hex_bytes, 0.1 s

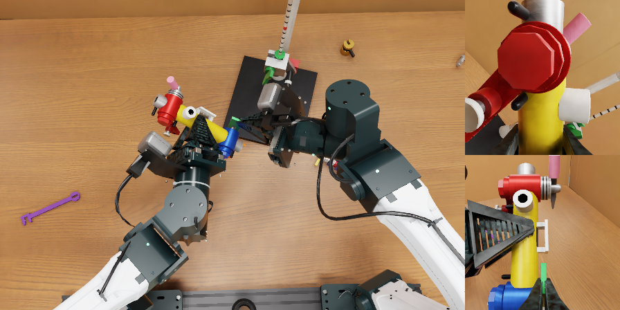R 20 607 261, -89 31 32, 34 1 94, 3. L -59 621 265, 4 7 100, 57 -82 3, 28. Camera 928, 0 95 32, 100 0 0

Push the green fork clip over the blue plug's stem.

7F87FF805800800800FFF800800800800800800FFF
